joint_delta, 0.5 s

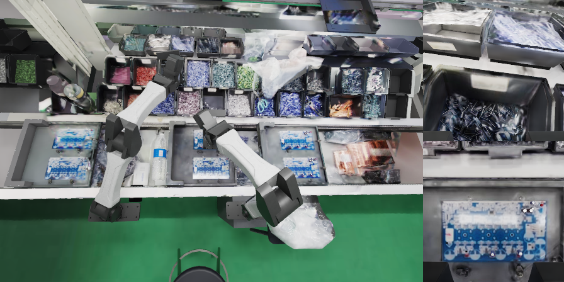R joints 33 93 66 -47 10 32, 262 -116 179, 32 -1 -95, 0 -100 1, 24. L joints -25 147 132 -24 -24 -23, 611 52 173, 81 6 -59, 13 -99 7, 18. Camera 36 -67 956, 31 -6 -95, -1 -100 6

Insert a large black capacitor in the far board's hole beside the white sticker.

R498505506498488488499 L500498498497498500482
